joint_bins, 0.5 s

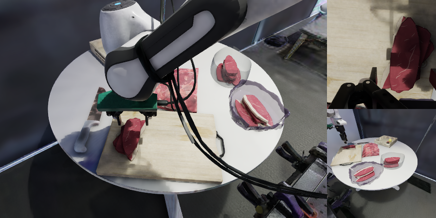R joints 31 40 -6 -96 5 134 62, 609 293 108, -3 -1 -100, 62 79 -2, 79. Camera 227 501 606, 54 -46 -71, -62 -78 3

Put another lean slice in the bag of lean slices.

128 136 129 129 129 135 130 230
